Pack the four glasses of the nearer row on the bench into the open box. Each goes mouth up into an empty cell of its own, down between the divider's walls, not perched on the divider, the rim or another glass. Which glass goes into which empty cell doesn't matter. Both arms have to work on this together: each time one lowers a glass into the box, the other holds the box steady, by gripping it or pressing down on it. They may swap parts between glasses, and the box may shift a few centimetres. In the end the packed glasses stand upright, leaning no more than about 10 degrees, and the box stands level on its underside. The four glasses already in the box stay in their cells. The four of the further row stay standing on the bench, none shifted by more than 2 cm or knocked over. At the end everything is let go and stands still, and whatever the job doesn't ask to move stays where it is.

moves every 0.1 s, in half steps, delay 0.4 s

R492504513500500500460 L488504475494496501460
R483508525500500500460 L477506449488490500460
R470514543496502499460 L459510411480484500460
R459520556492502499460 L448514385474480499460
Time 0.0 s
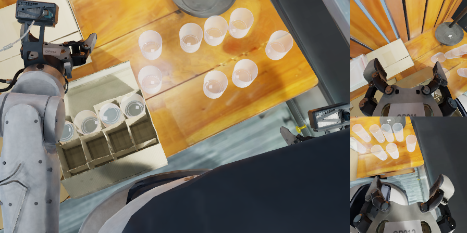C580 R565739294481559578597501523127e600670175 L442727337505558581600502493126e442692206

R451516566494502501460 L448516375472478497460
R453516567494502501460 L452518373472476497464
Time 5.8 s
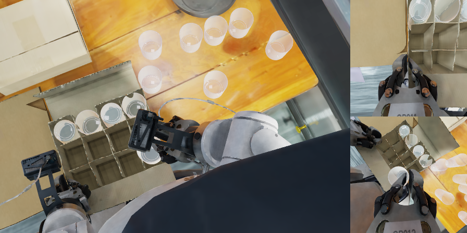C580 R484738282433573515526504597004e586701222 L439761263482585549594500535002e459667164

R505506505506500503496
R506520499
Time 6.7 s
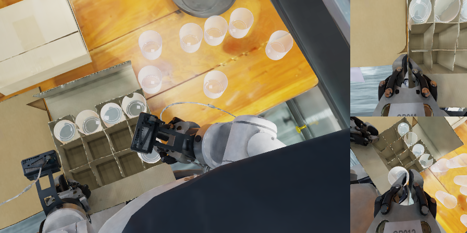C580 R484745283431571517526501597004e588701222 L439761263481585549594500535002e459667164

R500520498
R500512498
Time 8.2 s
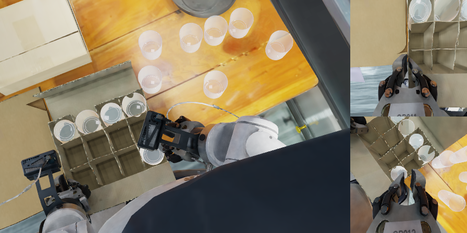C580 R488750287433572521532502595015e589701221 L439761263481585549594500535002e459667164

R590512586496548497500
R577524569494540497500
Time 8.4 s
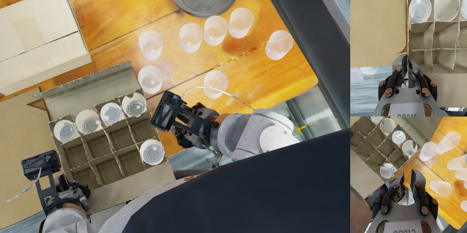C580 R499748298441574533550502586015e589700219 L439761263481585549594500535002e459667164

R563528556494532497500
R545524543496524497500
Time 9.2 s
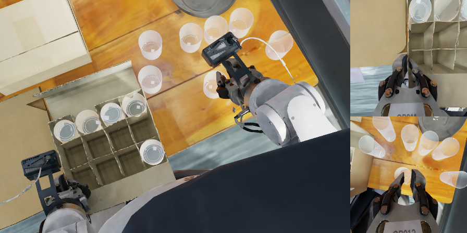C580 R523754321462578550582503557015e585701221 L439761263481585549594500535002e459667164

hold
hold
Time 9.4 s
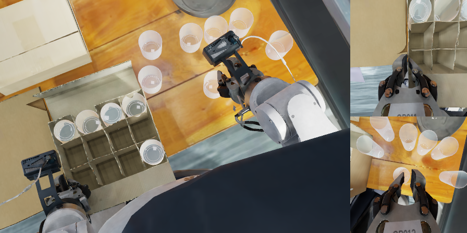C580 R523754321463578550582503557015e585701221 L439761263481585549594500535002e459667164

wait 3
R498518502
R498534502
R496538497
R496532497
R496518499500500502484
R496506499500500502484
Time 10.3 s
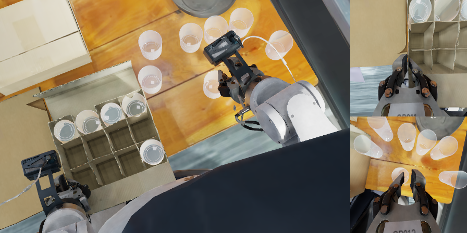C580 R523757322463578550583503556015e585702221 L439761263481585549594500535002e459667164

R496500499500500502493
hold
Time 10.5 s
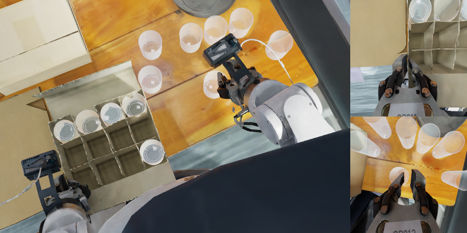C580 R523759321463578550583503556015e585702221 L439761263481585549594500535002e459667164

hold
hold
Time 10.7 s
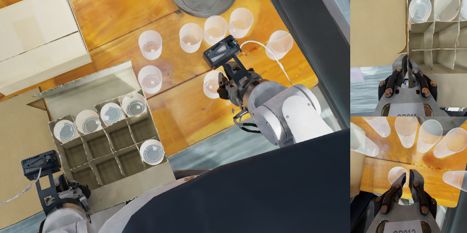C580 R523761321463578550583503556004e585702221 L439761263481585549594500535002e459667164

R496482499500498500497
R496464499500496500497
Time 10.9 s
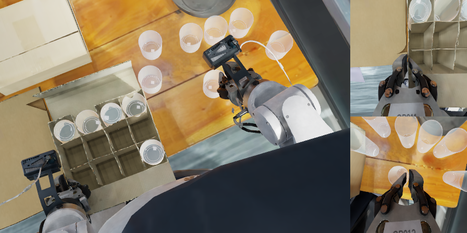C580 R523761321463578550583503556004e585702221 L439761263481585549594500535002e459667164

R490430500502484500497
R486408499502474500497
R459396492506470501497
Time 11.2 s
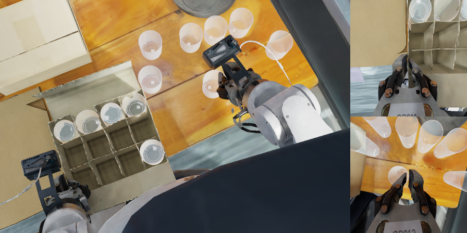C580 R523761321463578550583504556004e585702221 L439761263481585549594500535002e459667164

R435398478506466501497
R404428456502462500497
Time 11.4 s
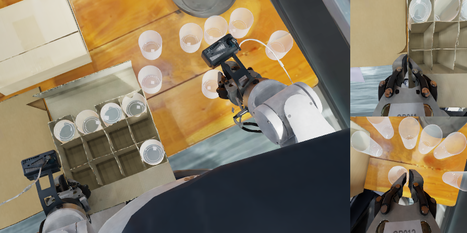C580 R522755320460579546579504561004e586701222 L439761263481585549594500535002e459667164

R389454449504462501497
R381474440502462502497
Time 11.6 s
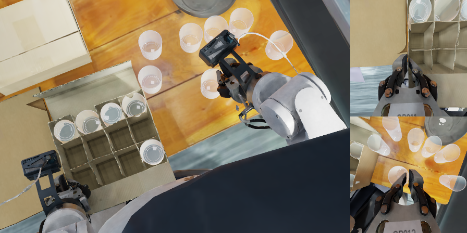C580 R519745319455579543572504569004e587701225 L439761263481585549594500535002e459667164

R383484438500462500497
R383496438500462500497
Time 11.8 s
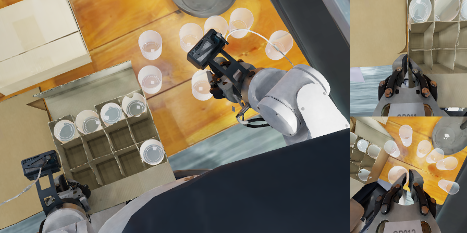C580 R510737315450578537563503578004e585702228 L439761263481585549594500535002e459667164

R383502438502464500497
R404514448502468498497e463498536
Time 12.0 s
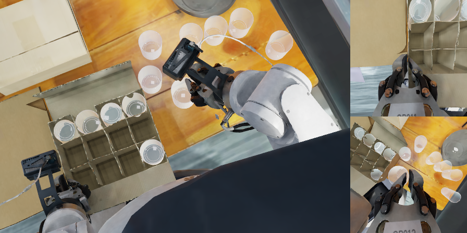C580 R498734308445578530551503586004e581702231 L439761263481585549594500535002e459667164

R420520457500472500497e471496535
R446522472500482498497
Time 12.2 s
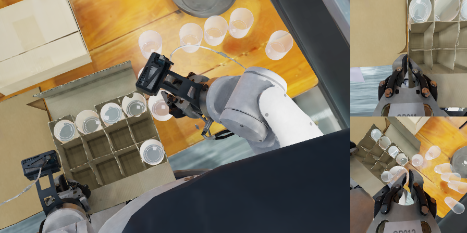C580 R489734303442578524542504591004e577703233 L439761263481585549594500535002e459667164

R461518479500490500497
R482510489
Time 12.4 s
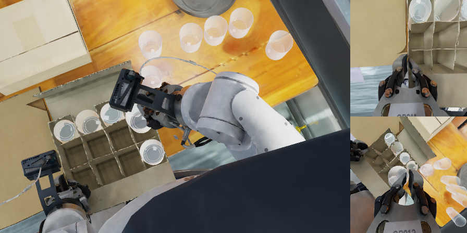C580 R475735296439578515527503596004e572703237 L439761263481585549594500535002e459667164

R496504497
hold
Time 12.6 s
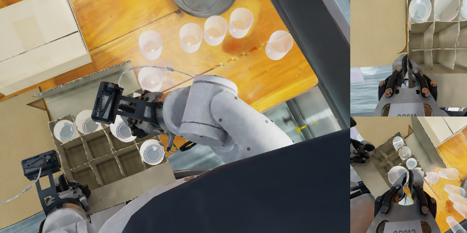C580 R469737293438578510521503598004e570702239 L439761263481585549594500535002e459667164

hold
R501504506504500501497
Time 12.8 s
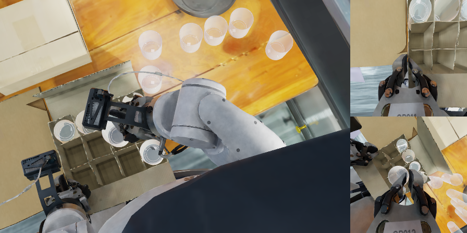C580 R467738291438578509519504598004e568702239 L439761263481585549594500535002e459667164

R502508509506500503497
R505518505
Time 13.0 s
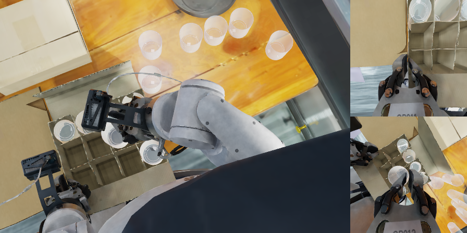C580 R467738291438578509519504598004e568702239 L439761263481585549594500535002e459667164

R504528499
R503540496
R503548496
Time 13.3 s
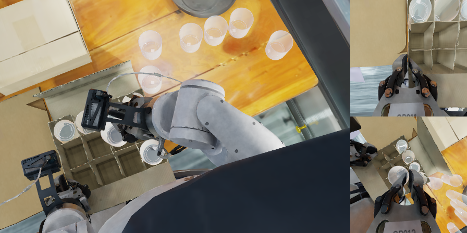C580 R466738292436576511519501598004e569702239 L439761263481585549594500535002e459667164

R505552497
R505554497
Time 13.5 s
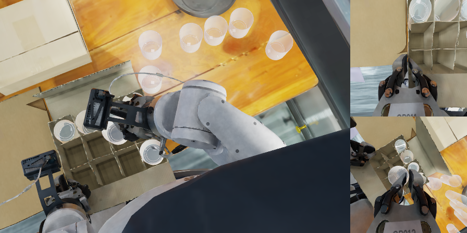C580 R467741293436576512519501598004e570702239 L439761263481585549594500535002e459667164

R503546494
R503538494
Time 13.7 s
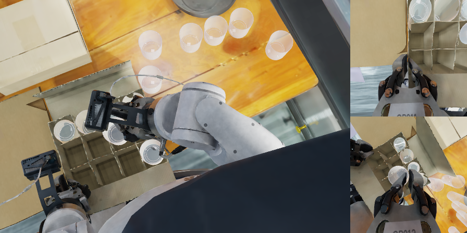C580 R466744293436576512519501598004e570702239 L439761263481585549594500535002e459667164

R503522496
R502514498
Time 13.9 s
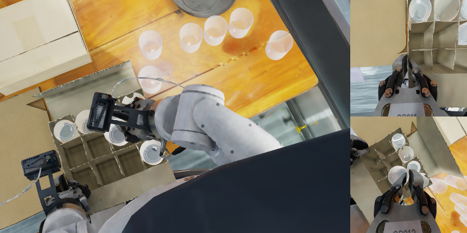C580 R467749293436576512519501598004e570702239 L439761263481585549594500535002e459667164

R500506498
R502504498
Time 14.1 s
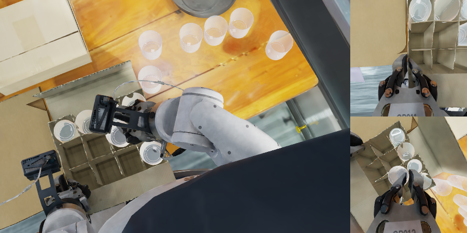C580 R467754293436576511519501598004e570702239 L439761263481585549594500535002e459667164

hold
hold
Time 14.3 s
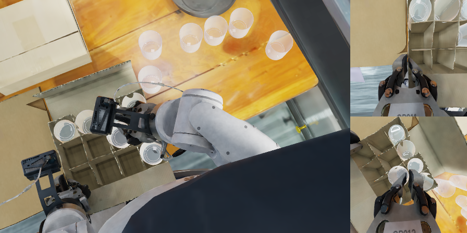C580 R467755293436576511519501598004e571702239 L439761263481585549594500535002e459667164

R500500500500500500514
R500498500500500500513
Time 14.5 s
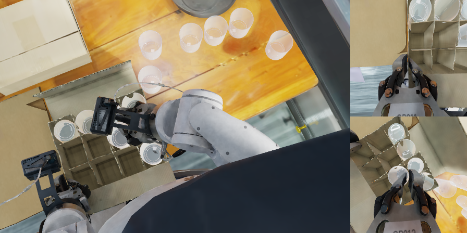C580 R467755292437577511519502598004e571702239 L439761263481585549594500535002e459667164

R523488510500506500510
R543480520500512500500
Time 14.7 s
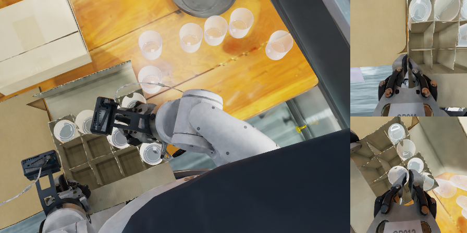C580 R467755292437577511519501598004e571702239 L439761263481585549594500535002e459667164

R576482538500534502500
R599486551502554502500
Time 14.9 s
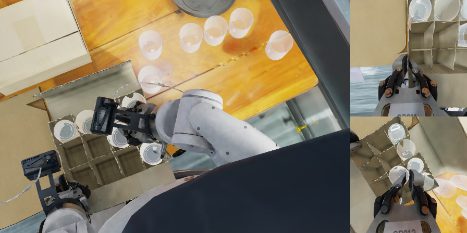C580 R467755292437576511519501598013e571702239 L439761263481585549594500535002e459667164

R611494551500558502500
R607496548499556504500
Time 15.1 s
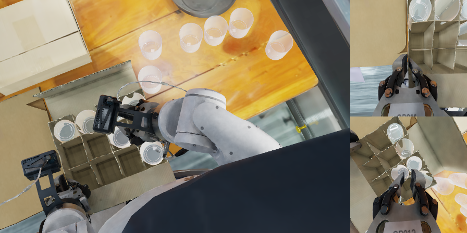C580 R470754294437577513521501598015e573703238 L439761263481585549594500535002e459667164

R611500551502558502500
R611502549500558502500
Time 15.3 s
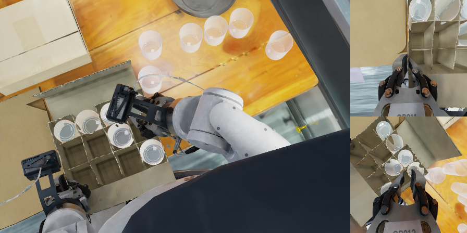C580 R481752301441576527542501591015e578703233 L439761263481585549594500535002e459667164

R611502549500558502500
R613500551502558502500
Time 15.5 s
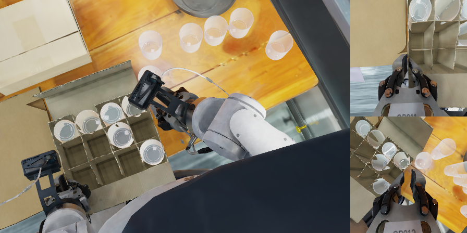C580 R489751305444575535555501583015e581702228 L439761263481585549594500535002e459667164

R611500551502558502500
R611502551500560502500e468500474
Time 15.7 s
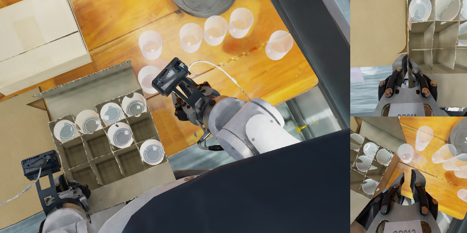C580 R503751312455575549575502566015e584702221 L439761263481585549594500535002e459667164

R609500550500558502500e460502485
R611502551502558502500
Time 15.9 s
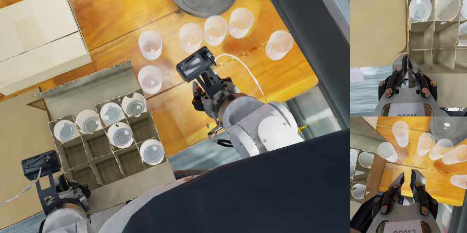C580 R515751317466574558588502548015e583701217 L439761263481585549594500535002e459667164

R613506551502560500500
R613508551500560500500
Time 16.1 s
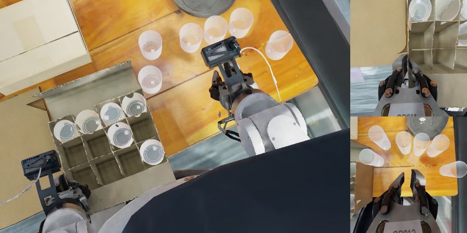C580 R524751322476573564594502533015e582701215 L439761263481585549594500535002e459667164

R593508546502550500500
R578508539502540500500
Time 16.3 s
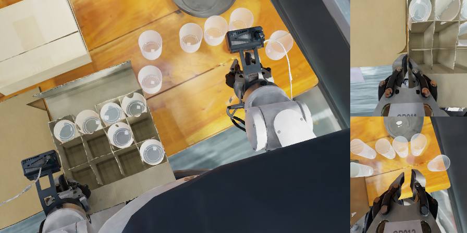C580 R538751328493573568600503507015e577702214 L439761263481585549594500535002e459667164

R554510526500528500500
R541508522500518500500
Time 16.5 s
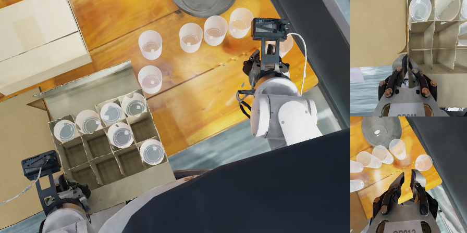C580 R547751332504573569600503490015e574702216 L439761263481585549594500535002e459667164

R521506510500508500500
R508502503
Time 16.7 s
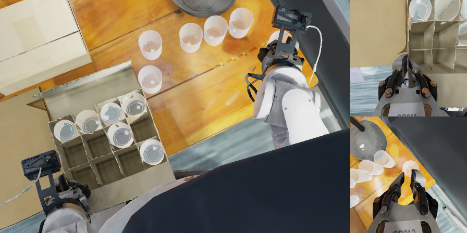C580 R556752337516572568596503474015e570703219 L439761263481585549594500535002e459667164

hold
hold
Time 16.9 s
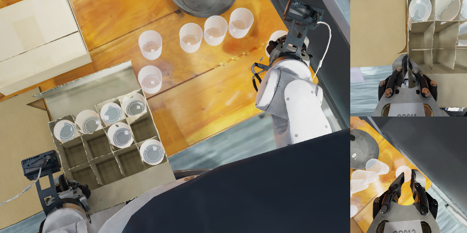C580 R562753340523572566593503464015e568703221 L439761263481585549594500535002e459667164

R502518500
R502536500
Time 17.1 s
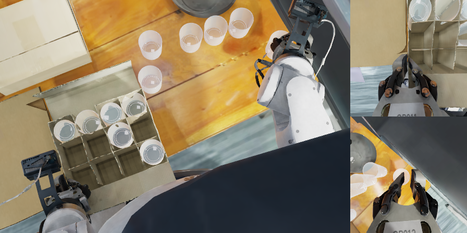C580 R563753340524572566593503464015e568703222 L439761263481585549594500535002e459667164

R502540498
R500534498
R500518500498500502485
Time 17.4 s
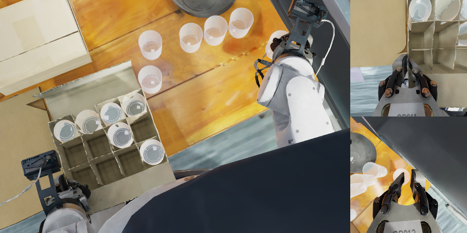C580 R563754340524571566593503463015e568703222 L439761263481585549594500535002e459667164

R500508498498500502485
R502500500500500502493
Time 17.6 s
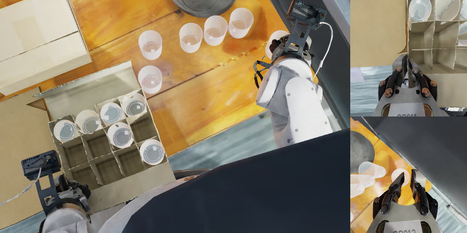C580 R563758340524572566593503463015e567703222 L439761263481585549594500535002e459667164

hold
hold
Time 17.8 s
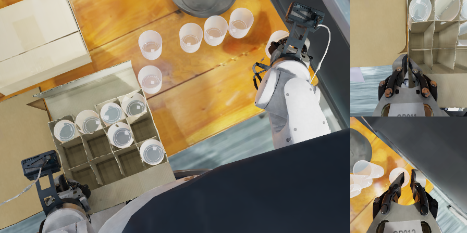C580 R563761340523572565593503463007e567703223 L439761263481585549594500535002e459667164

hold
R496490487
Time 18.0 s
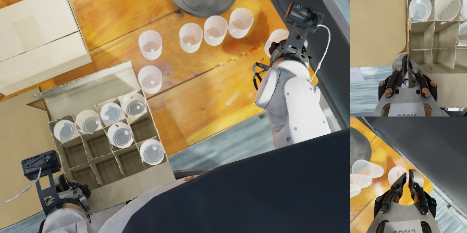C580 R563761340523572565593503464004e567703223 L439761263481585549594500535002e459667164

R492480476
R479478447
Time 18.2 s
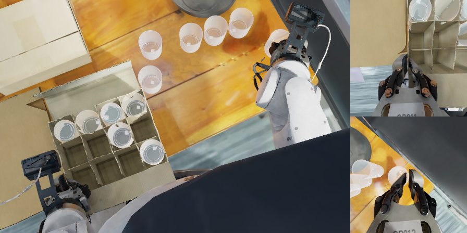C580 R563761340523572565593504464004e567703223 L439761263481585549594500535002e459667164

R471480424
R450476407500496500496
R436462407500492500496e473472412
